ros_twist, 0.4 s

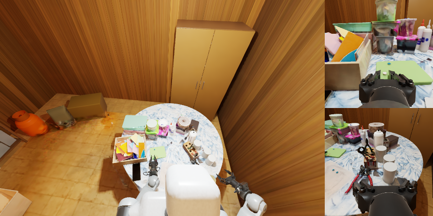R 294 -459 199, 76 28 -59, 37 -93 3, 89. L 504 134 31, 94 10 -31, 11 -99 0, 28. Camera -45 54 1334, 69 -1 -72, 0 -100 1

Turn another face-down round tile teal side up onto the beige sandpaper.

right_twist: {linear: {x: 0.000, y: 0.000, z: 0.000}, angular: {x: 0.00, y: 0.00, z: 0.00}}
right_gripper: {position: 0.089}
left_twist: {linear: {x: 0.013, y: 0.000, z: -0.020}, angular: {x: -0.01, y: 0.00, z: 0.00}}
left_gripper: {position: 0.028}
